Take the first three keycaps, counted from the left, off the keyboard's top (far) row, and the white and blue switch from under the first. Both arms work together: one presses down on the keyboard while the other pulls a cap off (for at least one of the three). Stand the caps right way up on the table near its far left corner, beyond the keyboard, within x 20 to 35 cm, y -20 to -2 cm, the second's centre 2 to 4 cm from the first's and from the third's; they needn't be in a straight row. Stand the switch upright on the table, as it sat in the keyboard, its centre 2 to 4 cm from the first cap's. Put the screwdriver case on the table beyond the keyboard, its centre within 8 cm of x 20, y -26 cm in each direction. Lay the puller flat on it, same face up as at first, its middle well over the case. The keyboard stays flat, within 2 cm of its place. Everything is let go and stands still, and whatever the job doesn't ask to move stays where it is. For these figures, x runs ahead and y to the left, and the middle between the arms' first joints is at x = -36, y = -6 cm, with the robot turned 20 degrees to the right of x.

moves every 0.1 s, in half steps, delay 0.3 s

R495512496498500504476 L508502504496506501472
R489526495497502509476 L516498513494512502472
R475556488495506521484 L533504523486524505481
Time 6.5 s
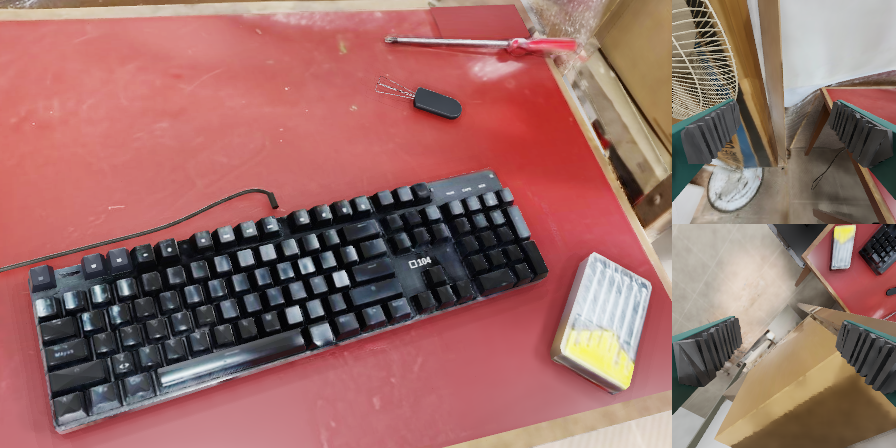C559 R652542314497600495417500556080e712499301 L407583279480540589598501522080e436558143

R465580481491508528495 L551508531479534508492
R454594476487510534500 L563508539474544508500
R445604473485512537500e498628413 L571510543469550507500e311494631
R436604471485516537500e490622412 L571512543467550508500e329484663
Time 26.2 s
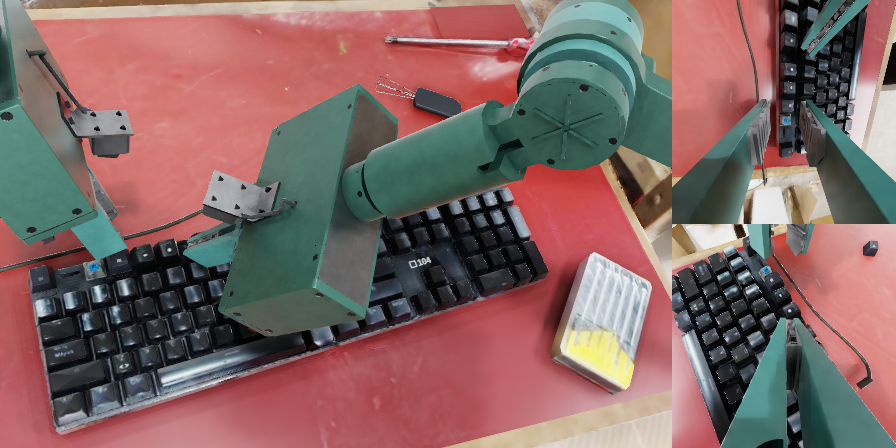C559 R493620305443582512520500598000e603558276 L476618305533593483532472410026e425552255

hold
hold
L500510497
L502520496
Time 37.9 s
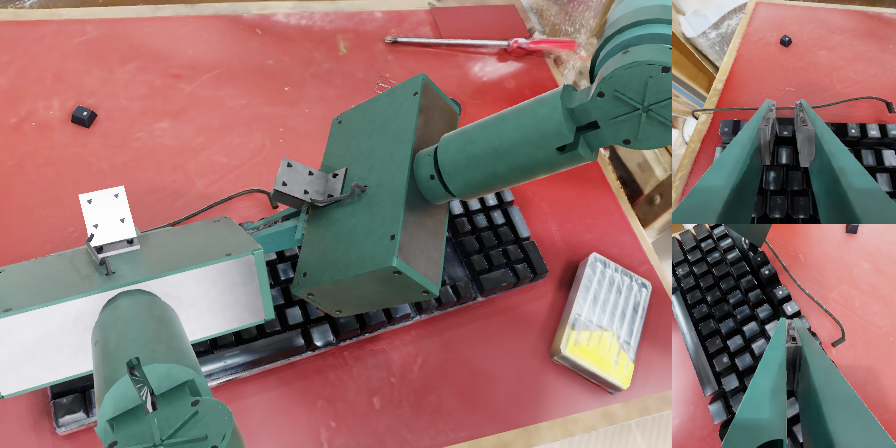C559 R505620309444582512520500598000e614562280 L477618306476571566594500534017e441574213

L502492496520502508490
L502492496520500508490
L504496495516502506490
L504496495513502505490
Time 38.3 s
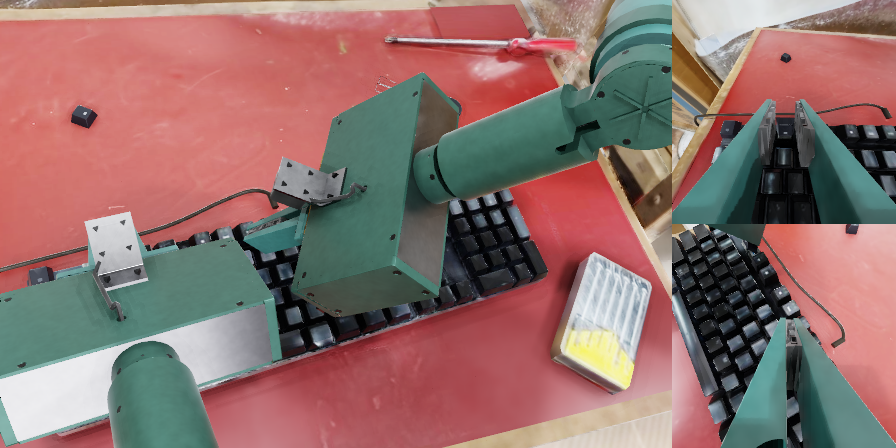C559 R505620309444582512520500598000e614562280 L477617306472558577594500534017e440574210

L503498498508500501490
L503498498
L503498498
hold
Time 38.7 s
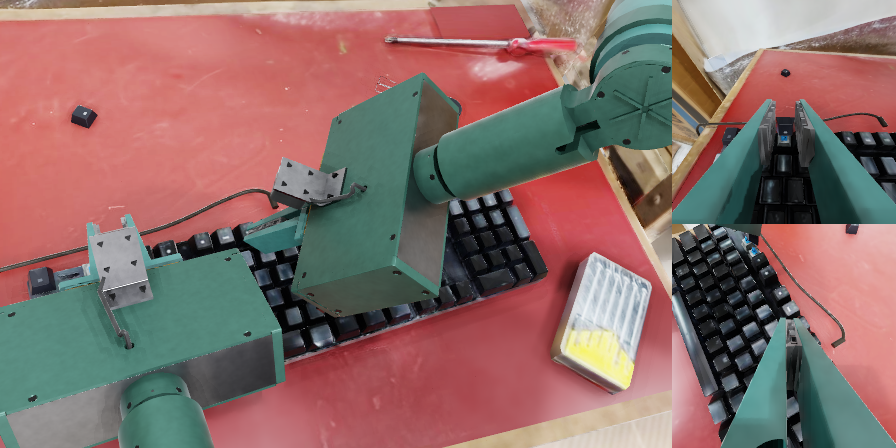C559 R505620309444582512520500598000e614562280 L477616306470550582594500534017e440574209

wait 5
L500488503497500500490
L499474506
L488484532479496490490
L481498557460494484490
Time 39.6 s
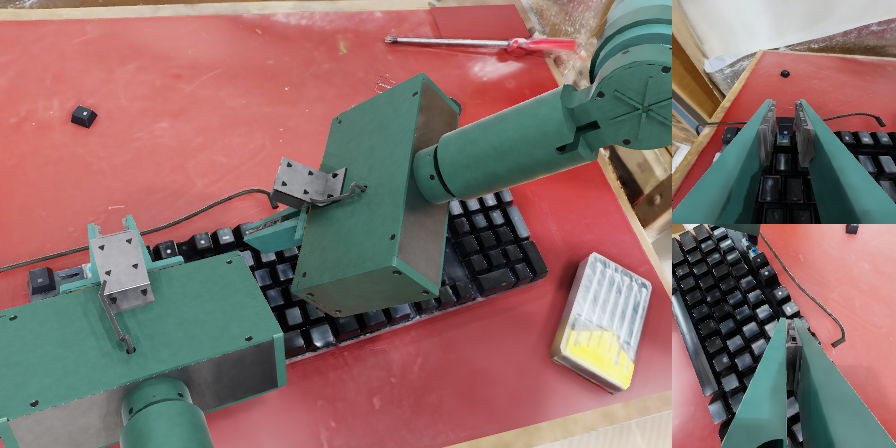C559 R505620309444582512520500598000e614562280 L478615306471550582594500534017e440574210

L481498571452494480490
L480498580448494478490
L484498582453518484490
L493498581458542488490
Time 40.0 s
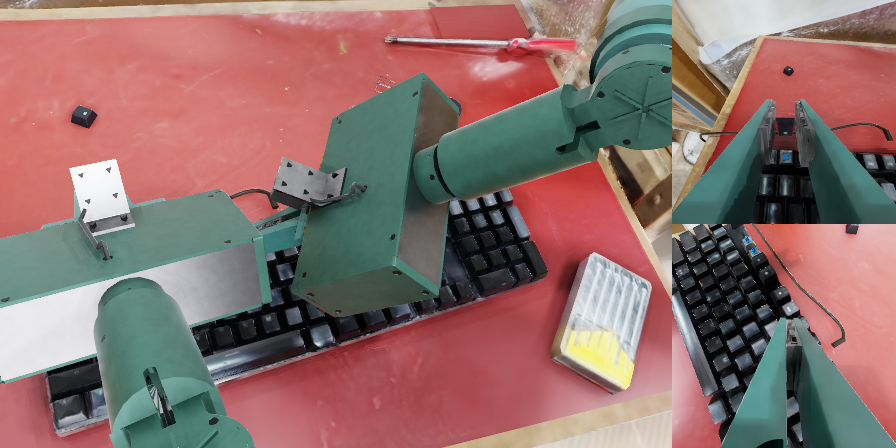C559 R505620309444582512520500598000e614562280 L473614315474571565593501537017e441571221

L500500563472562495490
L508502546486576500490
L507504539490580502490
L505506535490580502490
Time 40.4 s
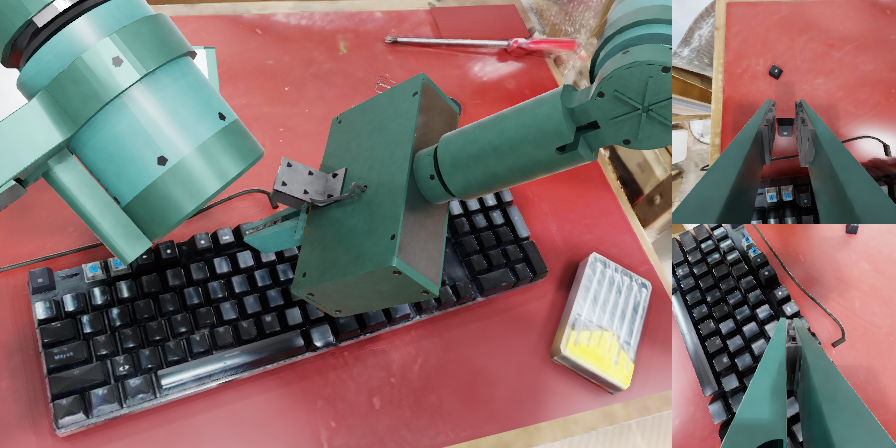C559 R505620309444582512520500598000e614562280 L472613332495590544600502507017e438563242

L509502538491580501490
L508506536491578501490
L508504536493570500490
L507504531493564500490
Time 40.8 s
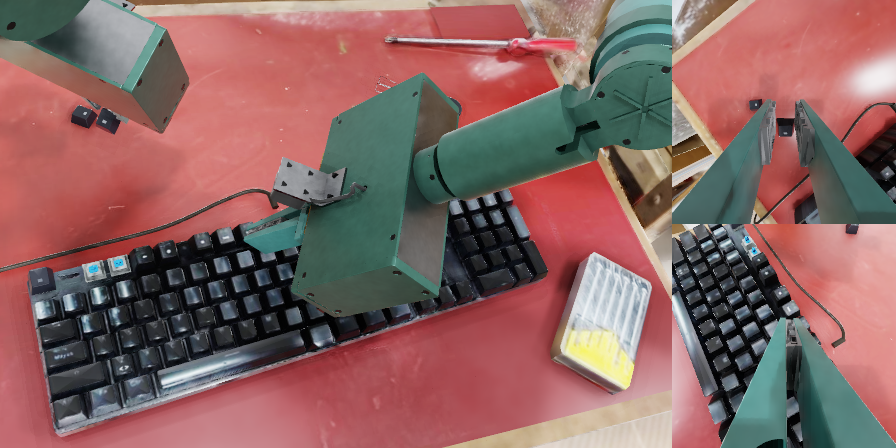C559 R505620309444582512520500598000e614562280 L474616338517593531584502446017e430554254

L502526523496540501490
L505550514498518501490
L504550502498508501490
L503536500
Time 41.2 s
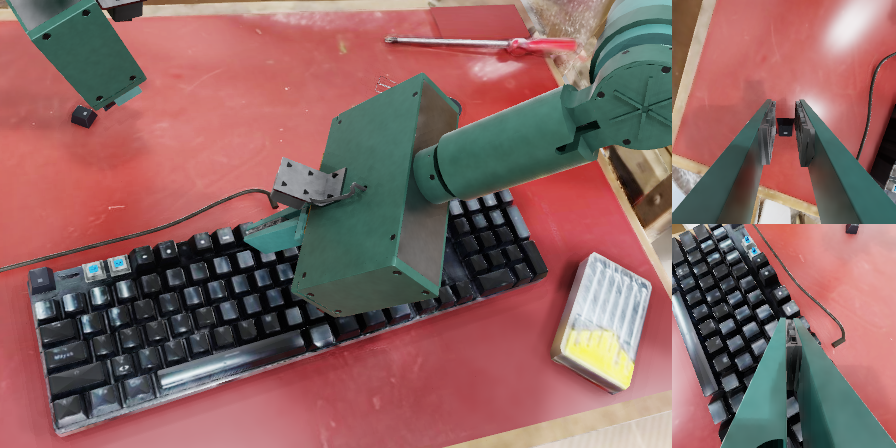C559 R505620309444582512520500598000e614562280 L474619345527595518554500416017e431543265

L503520500
L503510500
L503504500
hold
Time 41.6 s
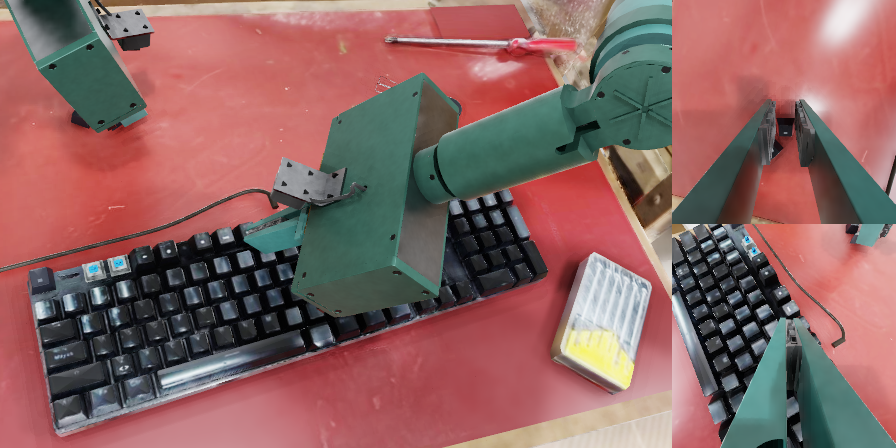C559 R505620309444582512520500598000e614562280 L474628346528595515549500413017e439540267

hold
hold
hold
L500502497500500500514
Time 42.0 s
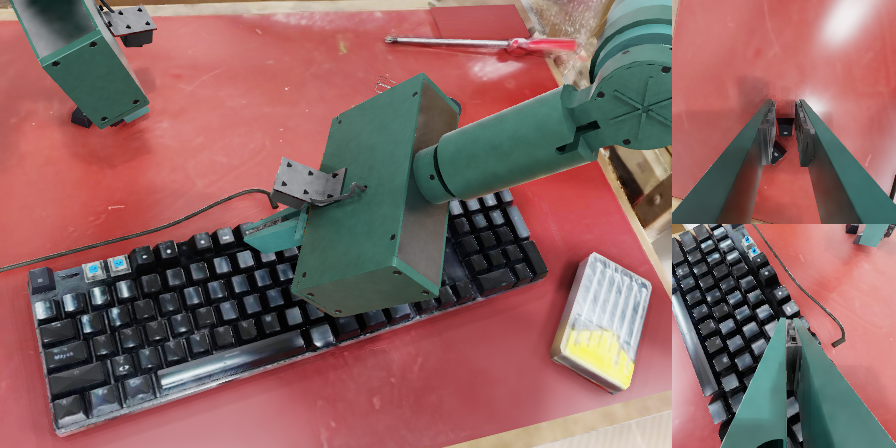C559 R505620309444582512520500598000e614562280 L475628346528595516549500413017e440539268

L499502498500500500510
L496502498500500500505
L503498500
hold
hold
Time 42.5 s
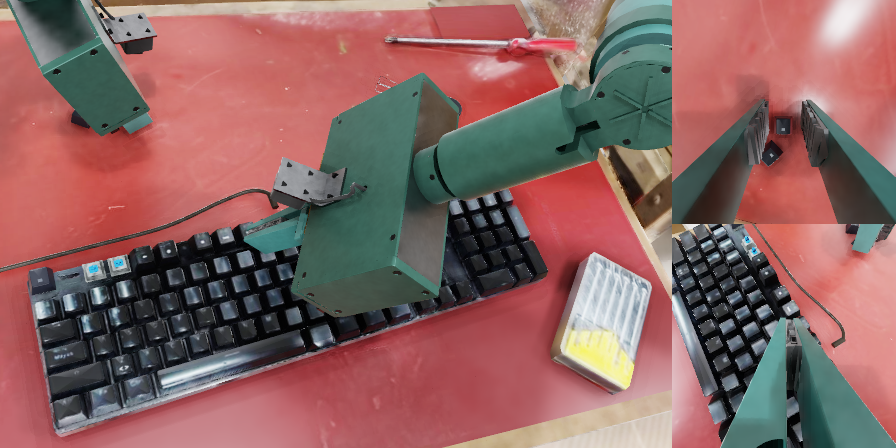C559 R505620309444582512520500598000e614562280 L475628345528595515549500413027e440540267

L498492501
L497484500
L496460498500496500500
L495444496500494500500
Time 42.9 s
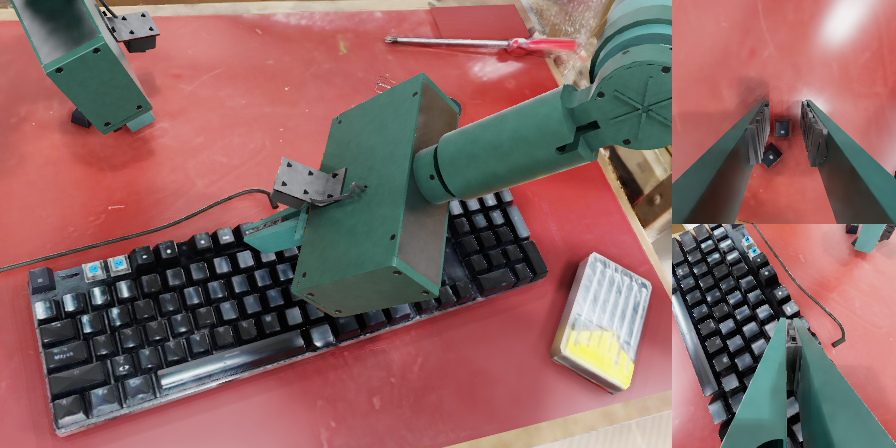C559 R505620309444582512520500598000e614562280 L476628345529595515549500413027e438540267

L491454484500474500500
L487468478500452500500
L483486468500440503500
L480494465498430501500
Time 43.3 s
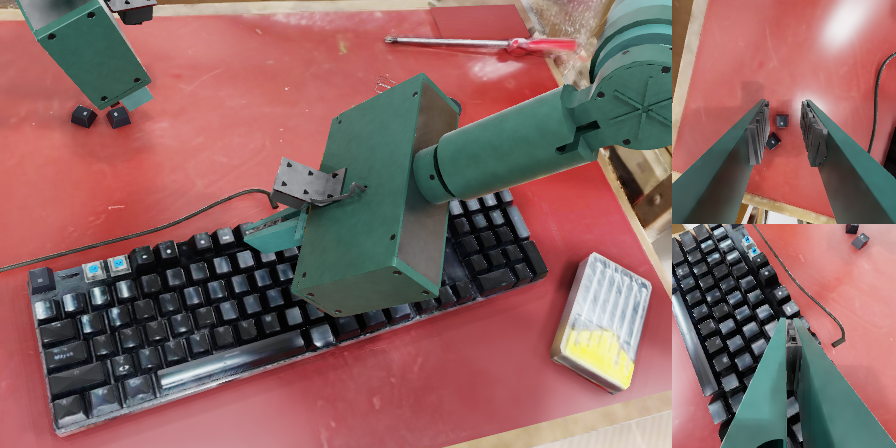C559 R505620309444582512520500598000e614562280 L475618344527594518558499419027e432544264

L480496460500426500500
L480496460501424502500
L481494459498424501500
L484492460498426501500
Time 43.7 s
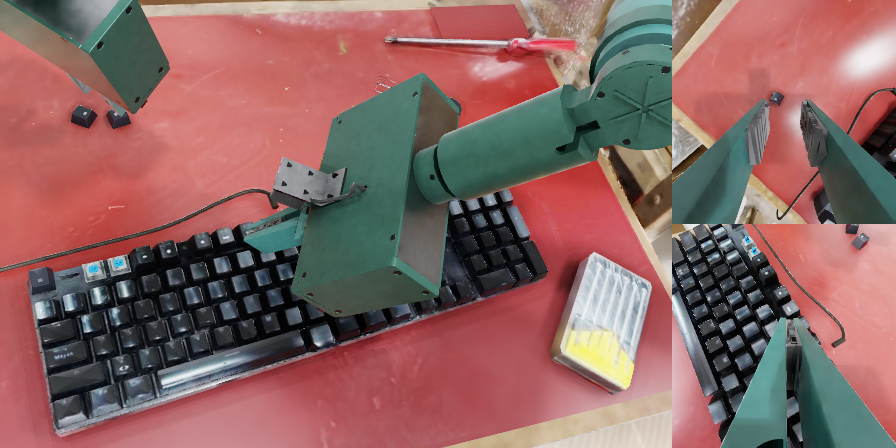C559 R505620309444582512520500598000e614562280 L470615337514595528592499460027e429553255

L482492447498426501500
L480492433500426500500e545532456
L486496410498458497500e520542435
L489498390497490495500
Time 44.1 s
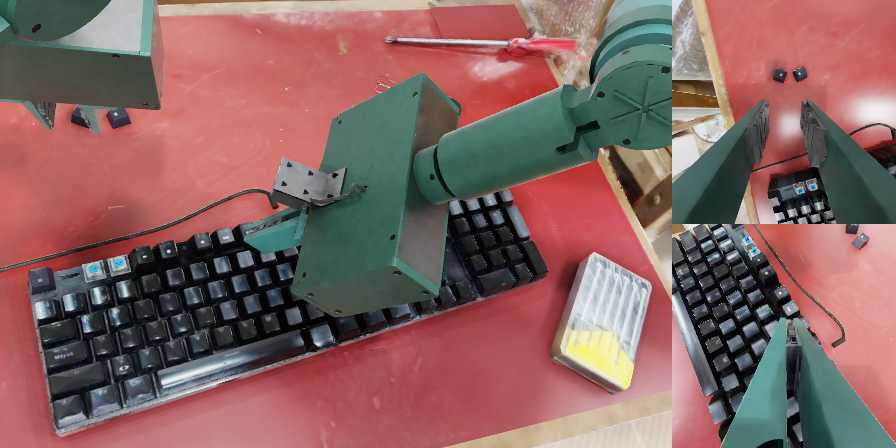C559 R505620309444582512520500598000e614562280 L466614328495595530598500518027e433560247

L492514401498502494500
L494526419499506496500
L498530455
L499530488
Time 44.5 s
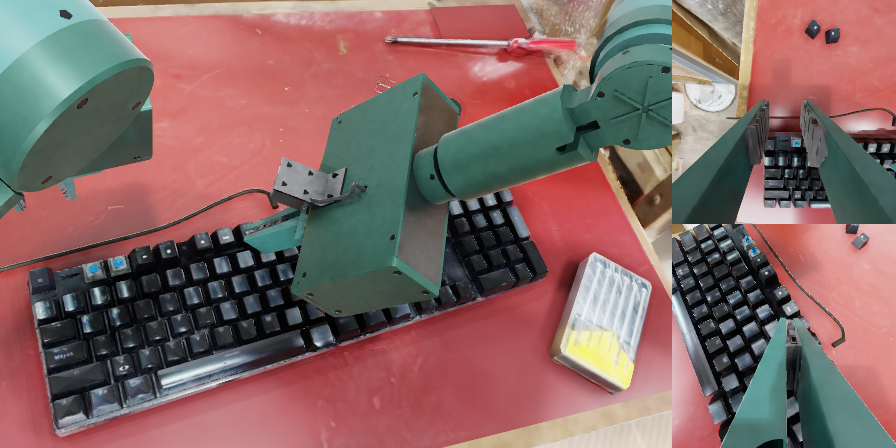C559 R505620309444582512520500598000e614562280 L464613310493596528593497535027e436567236

L500516500
hold
hold
hold
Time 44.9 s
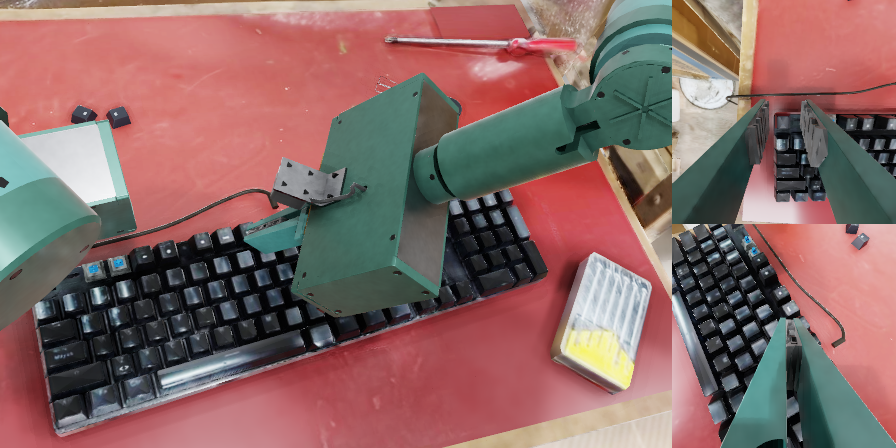C559 R505620309444582512520500598000e614562280 L463619302494596527594496534027e433570227

L499512498
L498526494
L499528496
L502524499
L500512500
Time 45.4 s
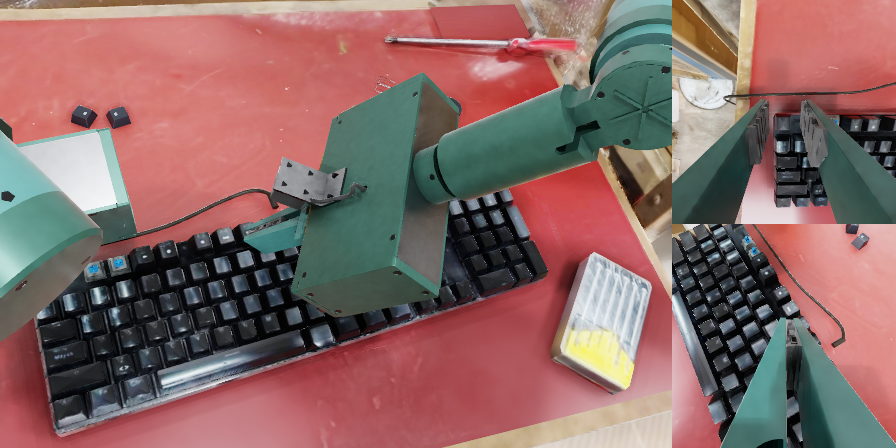C559 R505620309444582512520500598000e614562280 L463620302495596528594496534027e432571226

hold
hold
hold
L500500500500500500493
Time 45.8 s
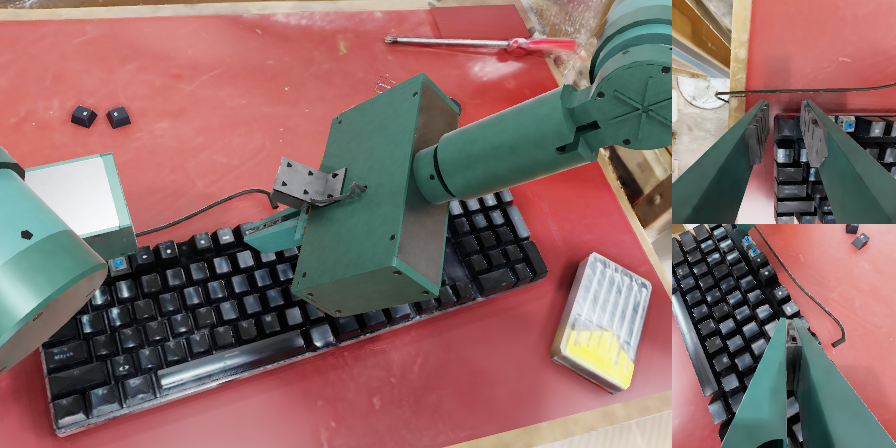C559 R505620309444582512520500598000e614562280 L463625301494596527594496534027e432571224

L503500500500500500493
L501500502500500500486
L500500500500500500487
L500500500500500500489
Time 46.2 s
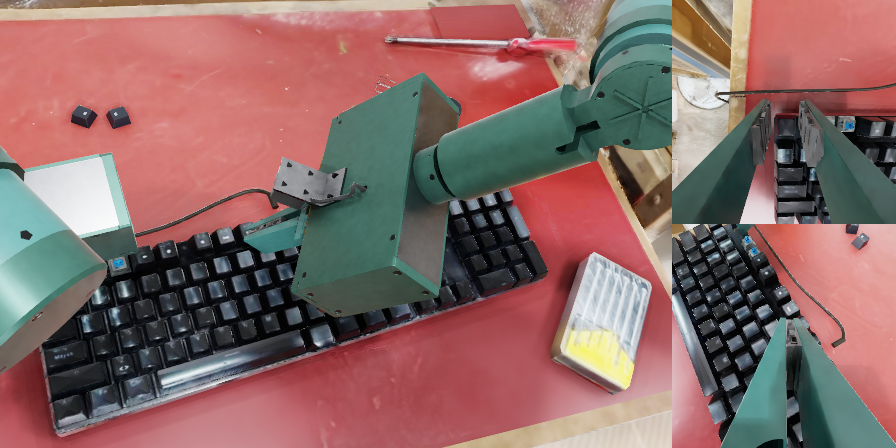C559 R505620309444582512520500598000e614562280 L463625301494596527594496534022e432571224

L500498500500500500493
L500500500500500500493
R500500500499500498527 L500490500500500500493
R500500500499500498527 L500478500
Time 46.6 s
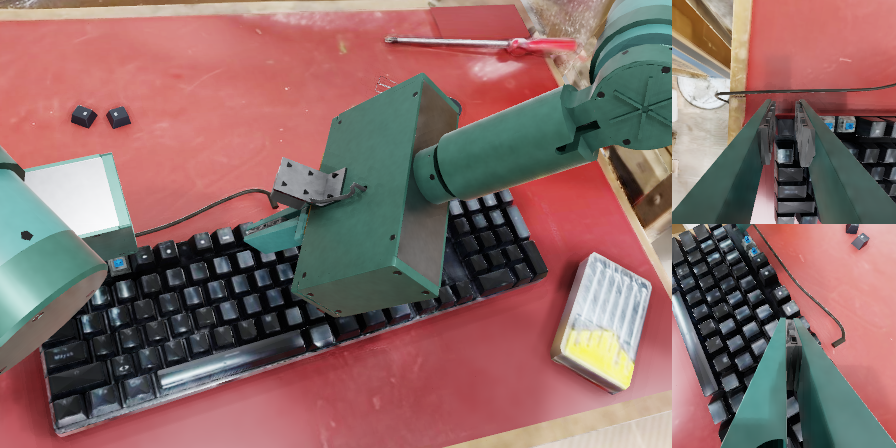C559 R505620309444582512520500598000e614562280 L463625301494596527594496534017e432571224

R498500501500500500519 L501454502500502500490
R500500500500500500507 L502430503500504497490
R500486500 L512448524499520481490
R498472501 L521472544498538465490
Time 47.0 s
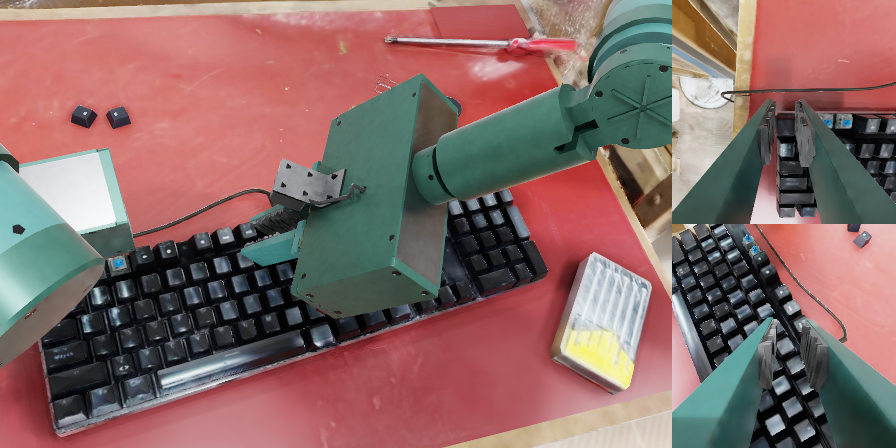C559 R505620309445582511520500598027e614561280 L463620301494596527594497533017e431571226

R491458504505504514500 L521484551497540458490
R480448507508508526500 L524490549497540458490
R471464511512510538500 L523492547497542458490
R463484514514512549500 L520492550499542460490
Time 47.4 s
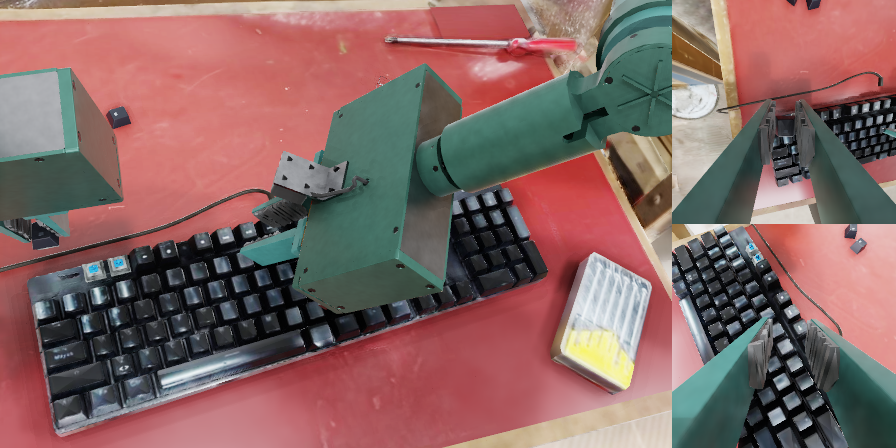C559 R504615309441580513521500598027e616563279 L467612308522595524596475511017e426567233

R468492513514514549500 L519492545496536463490
R469490512514514544500 L519490541496532466490
R471492511511512541500 L525488529498526472490
R471490511512510538500 L535484519500520478490
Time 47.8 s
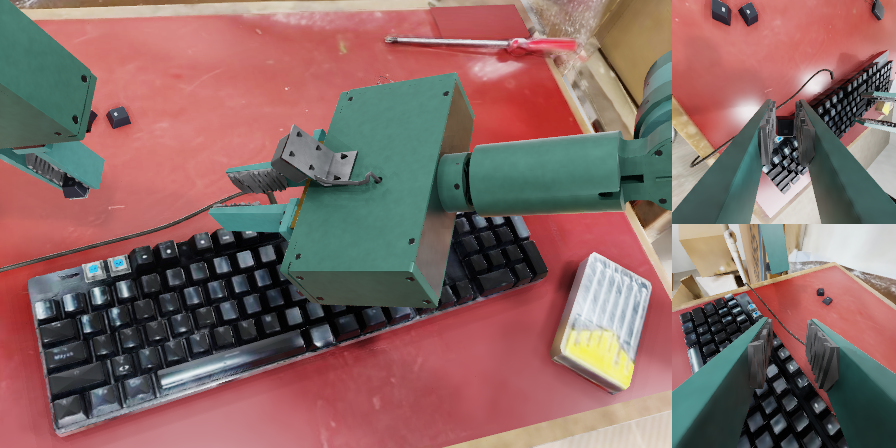C559 R496608312420554527530498595027e623568273 L472611318554584509584448482017e420561243

R467504516507506524500 L531488505500510490490
R462516519505504514500 L527490493
R470514513502502506500 L515496494
R480506509 L503500498
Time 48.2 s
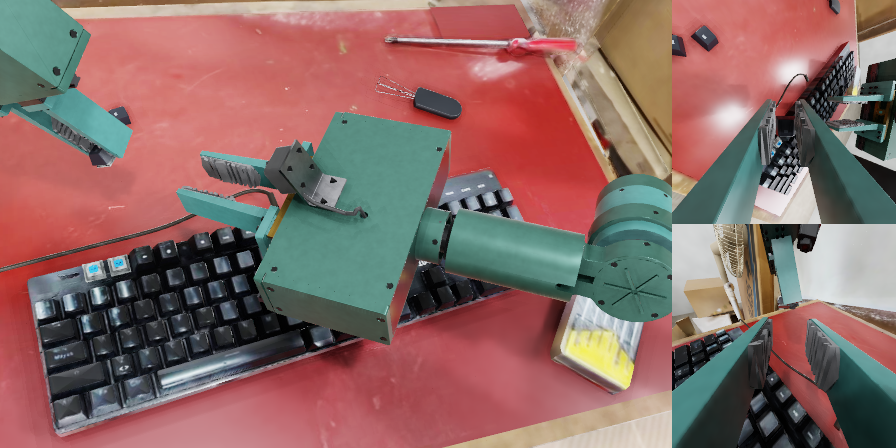C559 R491608314412532535537499593027e625569271 L476609322566575500572436471017e421555253

R491504504
R496496501
hold
hold
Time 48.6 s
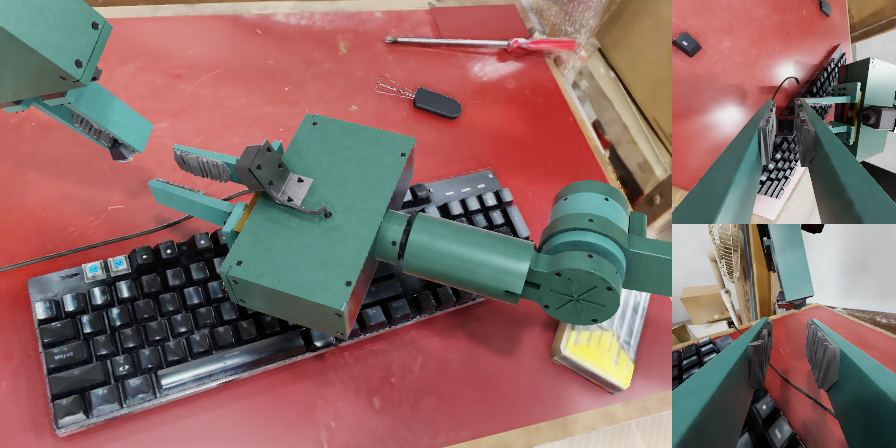C559 R486610317411528537538500592027e618564277 L480607322567574500571436471017e422555253

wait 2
R497504502
R492506503
R486506505 L507504500
R485508506 L513506498
R486506505 L515508497
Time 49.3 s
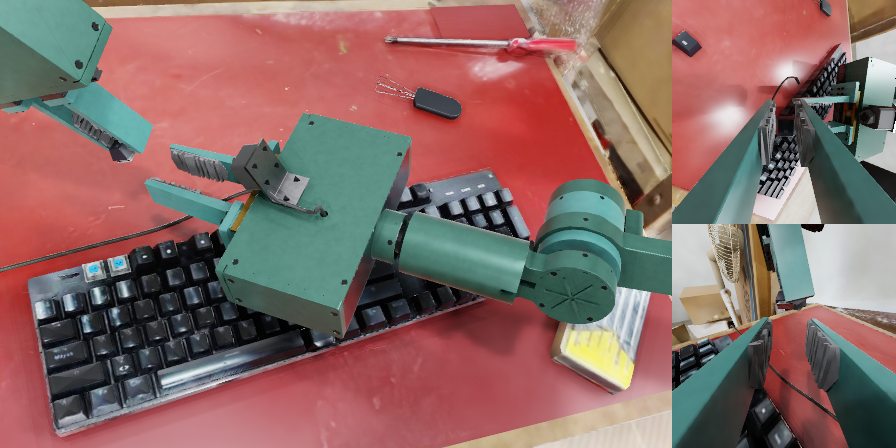C559 R485611317411528537539500592027e616563278 L480607322567574500571436471017e422555253

R490504502 L512512496
R494502502 L509510496
L506506498
hold
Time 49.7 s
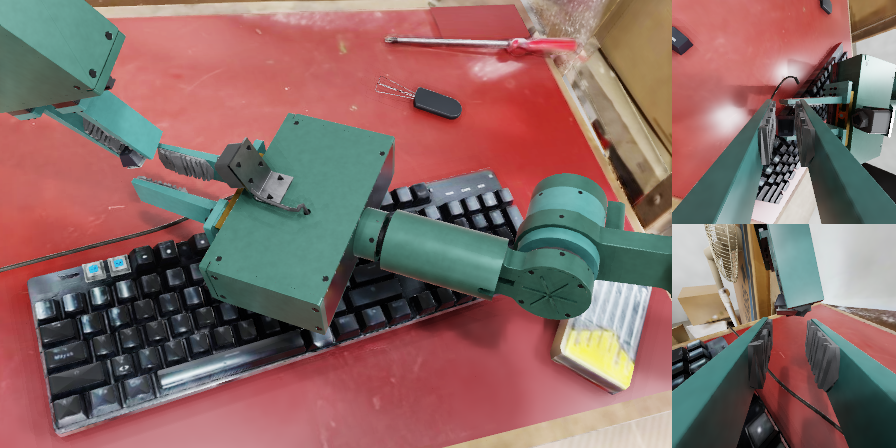C559 R483613318411528537539501592027e613561280 L482609321567574500571436471017e423555252

hold
hold
hold
R499498498500500500493
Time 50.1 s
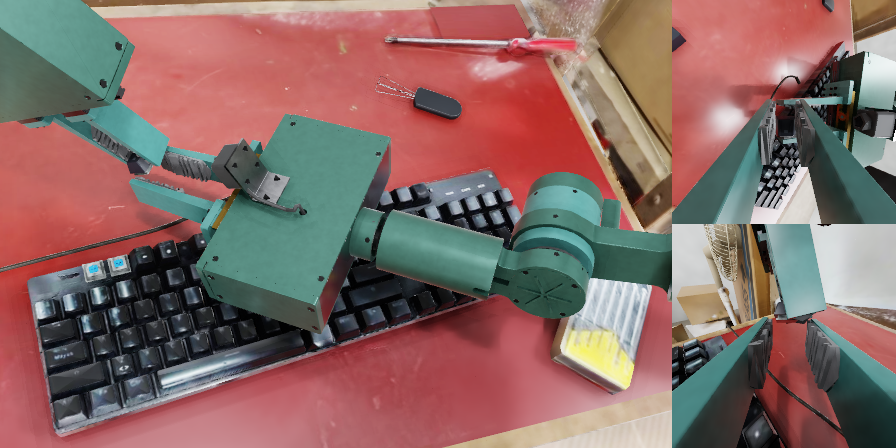C559 R482613319412528537539500592027e612560280 L483610321567574500571436471017e424556252

R499500496500500500493
R500502497500500500486
R500498500500500500487
R500500500500500500490
R500500500502500499491
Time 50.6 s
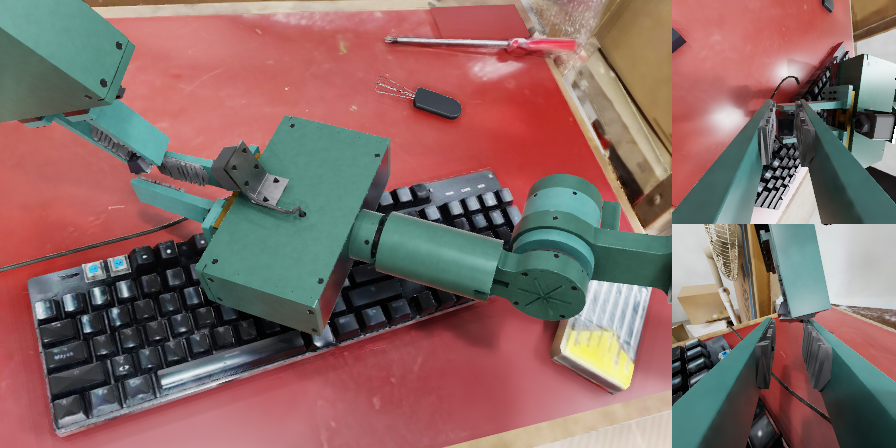C559 R482613318411528537539500592016e612560280 L483610321567574500571436471017e424556252

R500498500500500500494
R500500500500500500494
hold
hold
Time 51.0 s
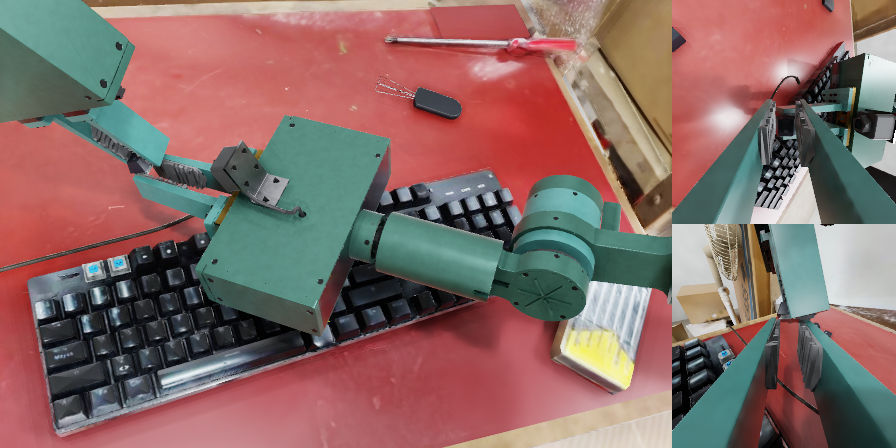C559 R482613318412528537539500592015e612560280 L483610321567574500571436471017e424556252

L492492503
L485482506
L469472519501500504490
L458464531504498509490
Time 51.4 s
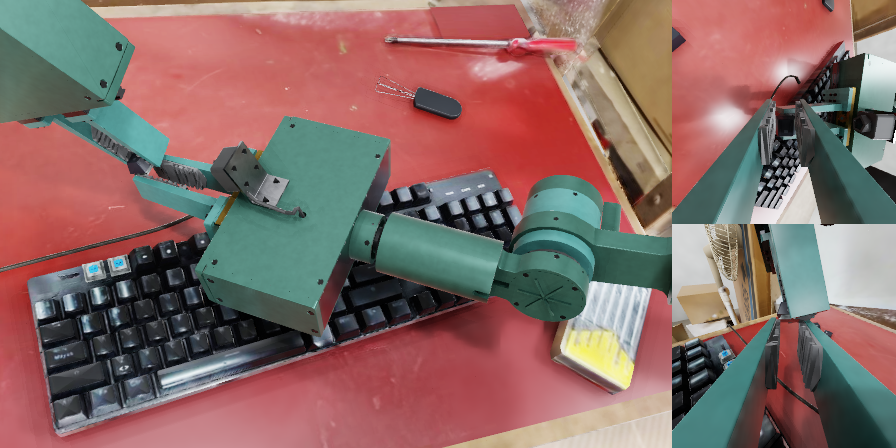C559 R482613318412528537539500592015e612560280 L483610321567574500571436471017e423555253

L456498562516494530490
L461534583523492550490
L464542591523492554490
L460542593526492555490
